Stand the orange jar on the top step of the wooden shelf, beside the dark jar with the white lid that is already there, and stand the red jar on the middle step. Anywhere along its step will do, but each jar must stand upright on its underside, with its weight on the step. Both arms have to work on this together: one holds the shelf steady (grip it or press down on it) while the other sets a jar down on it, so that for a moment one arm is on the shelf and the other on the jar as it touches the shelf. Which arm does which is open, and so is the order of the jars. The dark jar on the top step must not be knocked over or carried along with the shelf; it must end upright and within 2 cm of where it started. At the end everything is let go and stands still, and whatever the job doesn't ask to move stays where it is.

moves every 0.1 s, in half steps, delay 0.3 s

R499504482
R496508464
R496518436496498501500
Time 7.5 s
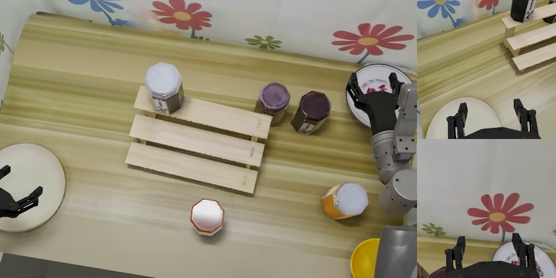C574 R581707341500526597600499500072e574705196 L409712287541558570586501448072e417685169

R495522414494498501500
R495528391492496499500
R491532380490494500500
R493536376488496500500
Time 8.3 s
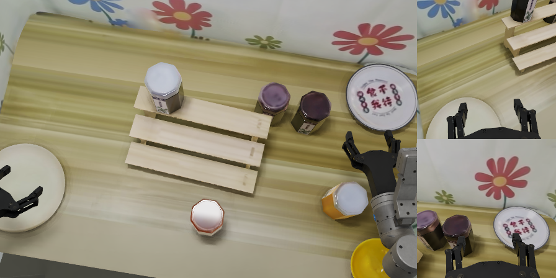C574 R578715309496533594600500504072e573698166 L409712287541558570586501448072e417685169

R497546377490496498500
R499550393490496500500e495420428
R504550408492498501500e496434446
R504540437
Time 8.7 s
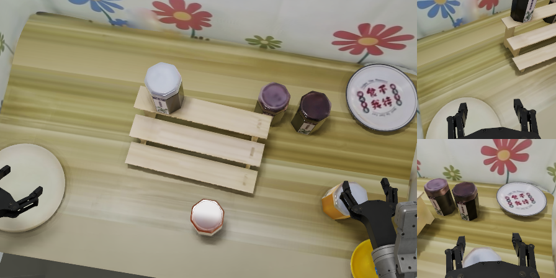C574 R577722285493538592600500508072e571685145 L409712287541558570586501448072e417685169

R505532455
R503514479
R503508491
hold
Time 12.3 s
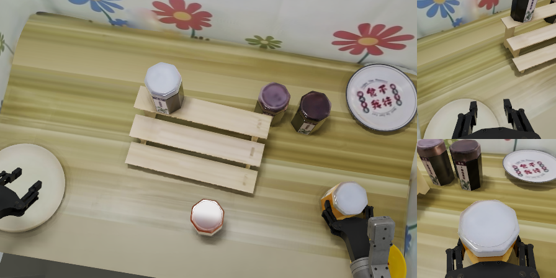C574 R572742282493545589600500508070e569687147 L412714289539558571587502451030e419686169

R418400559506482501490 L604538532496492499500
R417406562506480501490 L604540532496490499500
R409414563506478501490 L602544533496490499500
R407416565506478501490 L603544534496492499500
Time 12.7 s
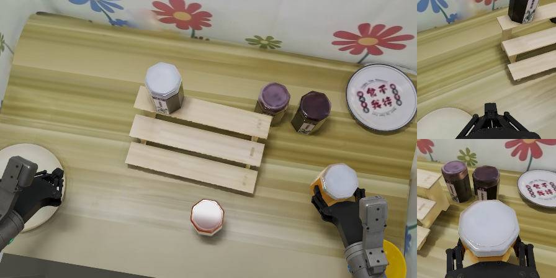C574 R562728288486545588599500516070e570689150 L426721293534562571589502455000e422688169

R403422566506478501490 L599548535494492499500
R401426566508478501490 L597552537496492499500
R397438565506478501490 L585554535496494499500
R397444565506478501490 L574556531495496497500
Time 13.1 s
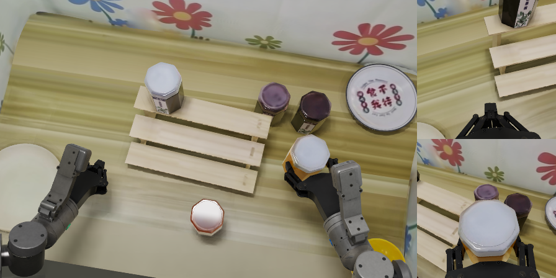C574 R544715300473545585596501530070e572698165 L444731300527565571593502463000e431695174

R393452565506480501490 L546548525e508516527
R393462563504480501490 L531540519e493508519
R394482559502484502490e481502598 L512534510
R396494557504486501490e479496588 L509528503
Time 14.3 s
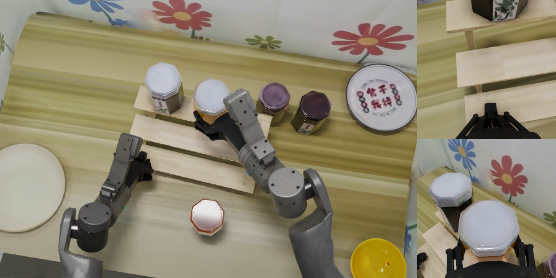C574 R498712326452543576585500553070e564705206 L462750309524567571595500467000e435701183

L502504498e484496501
L499504496
L499504496
L499504496
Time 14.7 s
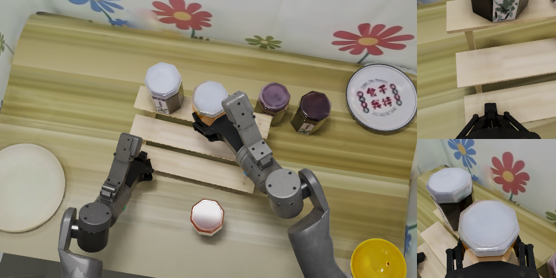C574 R498715326452543577585499553070e567705207 L462750309524566571595500467000e434701184

L499504496
L499504496
L500504498
L500504498
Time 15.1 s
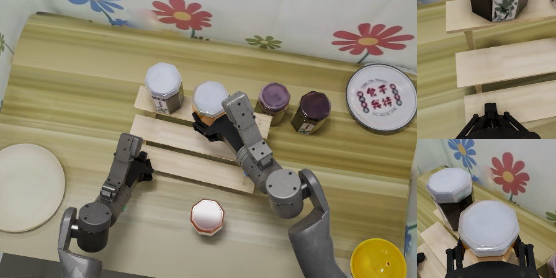C574 R498715326452542577585499553070e567705207 L462750309524566571594500467000e434701184

L500504498
L500504498
L500504498
L500504498
R500500500500500500514 L500504498
L500504498
L500504498
L500504498
L500504498
hold
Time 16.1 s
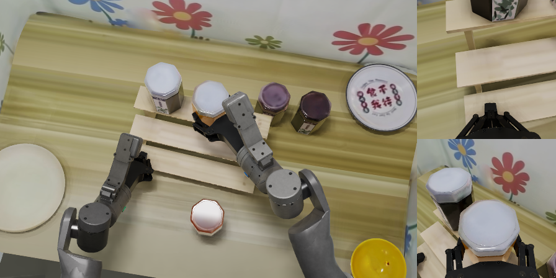C574 R498715326452542577585499553071e567705206 L462750309524566571594500467000e434701184

R505494491 L500504498
R511486482 L500504498
R518482475 L500504498
R520480471 L500504498
R524486446500492502500e551494466 L500504498
R531490424500484502500e575488452 L500504498
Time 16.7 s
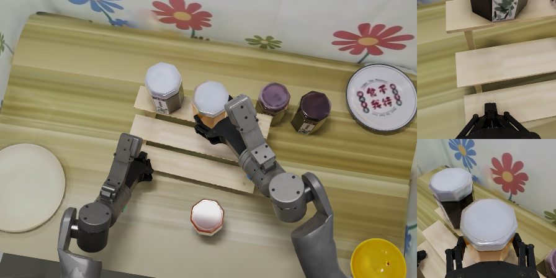C574 R499713324452542577585499553072e569705204 L462750309524566571594500467000e434701184

R532510410500470498500 L500504498
R526522407500458498500 L500504498
R527534415499456496500
R524536423500456498500
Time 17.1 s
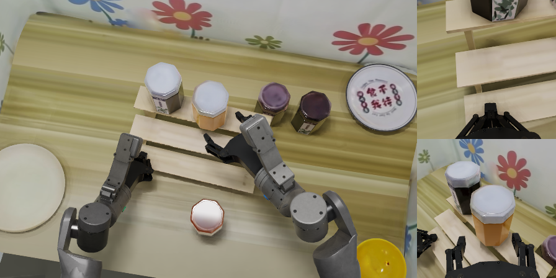C574 R504710309442541570577501564072e583702197 L462750309524566571594500467000e434701184

R519538428500454498500 L500504498
R522544432499454496500 L500504498
R517546430500454498500 L500504498
R517552427500456498500
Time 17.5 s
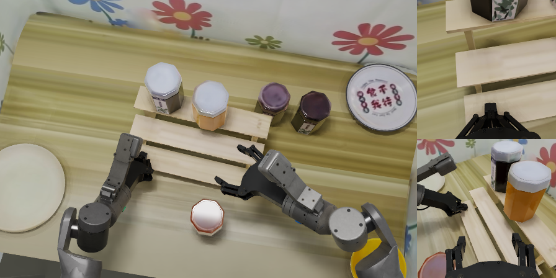C574 R507715293424541550555500584072e599695192 L462750309524566571594500467000e434701184

R515554429500462498500 L500504498
R513552431500468498500
R510540448498482498500 L500504498
R509528464498494498500
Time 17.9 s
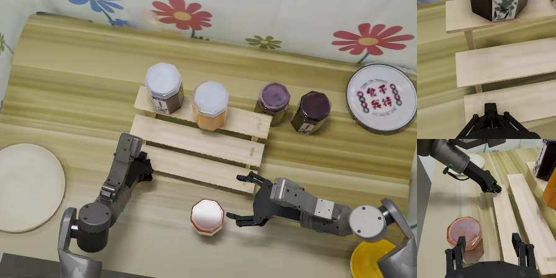C574 R510725276411541520521499598072e608689193 L462750309524566571594500467000e434701184

R505514479 L500504498
R501506492
L500504498
hold
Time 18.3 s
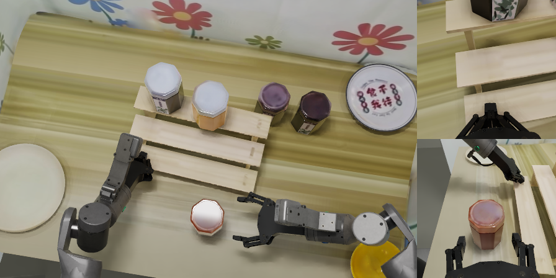C574 R512731268410542512513500599072e610687193 L462750309524566571594500467000e434701184

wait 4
R492514503
R486530504500502500500 L500504498
R473544506500504500500 L500504498
R464552506500504500500 L500504498
R460542504 L500504498
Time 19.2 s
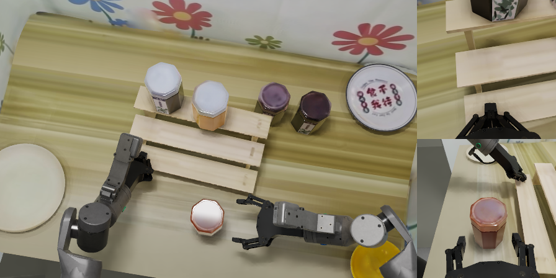C574 R511733268410542512513499599072e609688193 L462750309524566571594500467000e434701184

R462530506
R468520505 L500504498
R474516504
R478514503 L500504498
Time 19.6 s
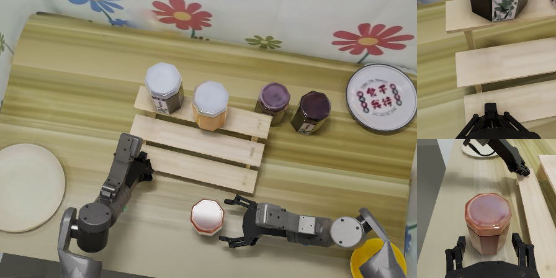C574 R504742269411543514515499599072e604692194 L462750309524566571594500467000e434701184

R478514503
R480512503 L500504498
R482510503 L500504498
R490506502
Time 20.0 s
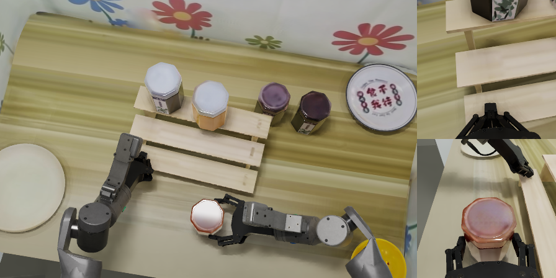C574 R499745270411543514515499599072e600695196 L462750309524566571594500467000e434701184

R496504501
R498504502498502500485 L500504498
R498502502498502500485 L500504498
R500502500500500500488
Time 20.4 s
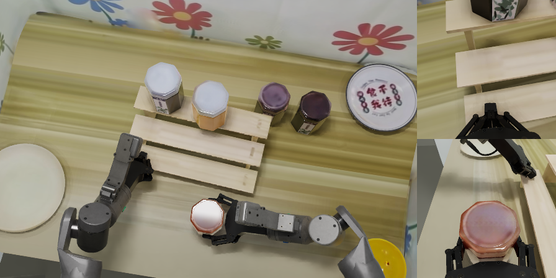C574 R496746271411542514515499599072e598696197 L462750309524566571594500467000e434701184

R500502500500500500488
R500502500500500500488
hold
L500504498
L500504498
L500504498
L500504498
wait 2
L500504498
R502482500
R502462502498502500490
R508424513500514502490
R510396523502526502490
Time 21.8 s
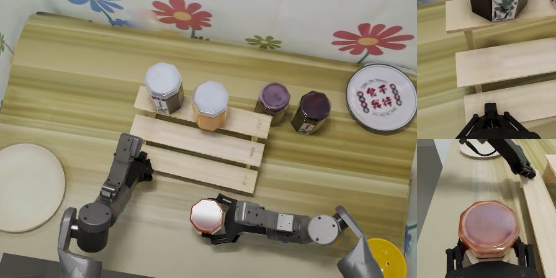C574 R496746271411543514516500599070e598696196 L462750309524566571594500467000e434701184

R520386537503536504490
R526388549503542504490 L500504498
R535406565504546501490 L500504498
R536416573505546503490 L500504498
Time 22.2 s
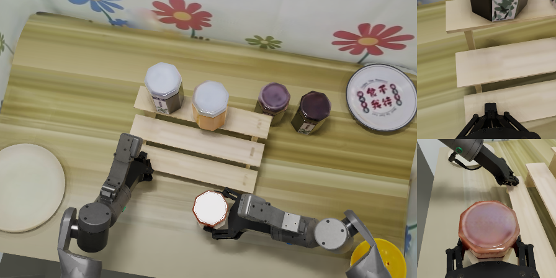C574 R498733275414544526530501596070e600695192 L462750309524566571594500467000e434701184

R539442591503544504490 L500504498
R539460603503540504490
R528496589502528502490 L500504498
R517520568502516502490
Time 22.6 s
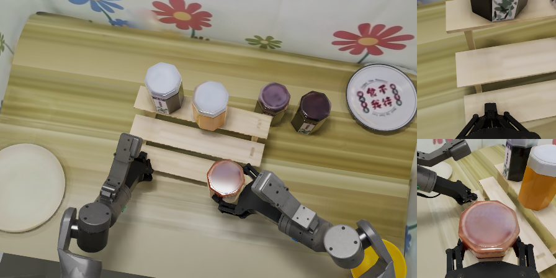C574 R507717291430544556562500578070e597696187 L462750309524566571594500467000e434701184

R508530539502506502490 L500504498
R501522522
R498516510 L500504498
R497510507 L500504498
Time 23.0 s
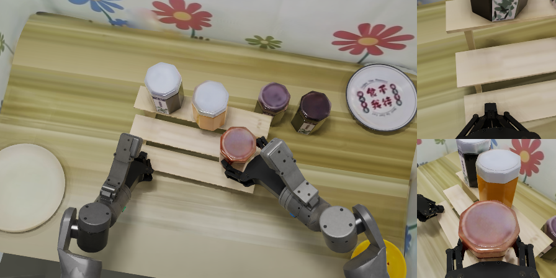C574 R511720304438544565573500569070e590700190 L462750309524566571594500467000e434701184

R497506505 L500504498
R499506504 L500504498
R498504502
hold
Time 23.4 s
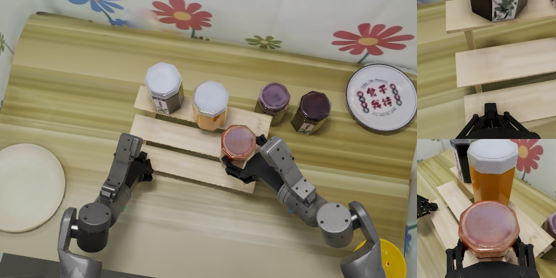C574 R512725306438543566573500569070e590700191 L462750309524566571594500467000e434701184

L500504498
L500504498
hold
hold
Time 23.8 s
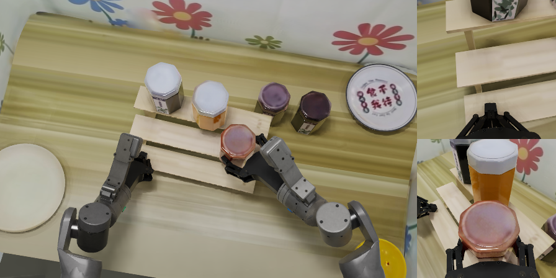C574 R511725307438542566573499569070e589700191 L462750309524566571594500467000e434701184

hold
L500504498
R500500500500500500514 L500504498
hold
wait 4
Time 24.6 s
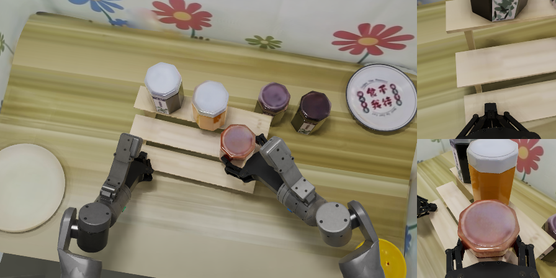C574 R511726307438542566573500569071e590700191 L462750309524566571594500467000e434701184

R507492493 L500504498
R514486486
R521486480 L497488496
R523484478 L495474495
R535474466 L478452489502498500540
R543464455 L461438484504498499540
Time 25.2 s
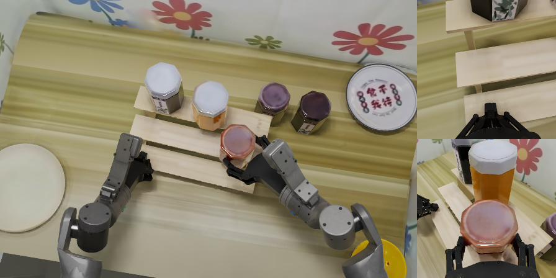C574 R513724305438542566573499569072e591699189 L462750308524567570594500467000e433701183

R549460452 L448446476502500502540e465474471
R547458452 L443456473502500502540e462470467
R537468464 L454470477502500502531
R524480474 L465478485502500502518
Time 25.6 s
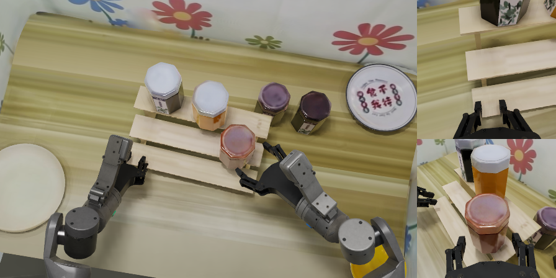C574 R520718298438542566573500569072e596696182 L457742305524567570595499468034e431698180

R512492486 L483486495502500500506
R505498495 L494490503
L501492504
L501492504
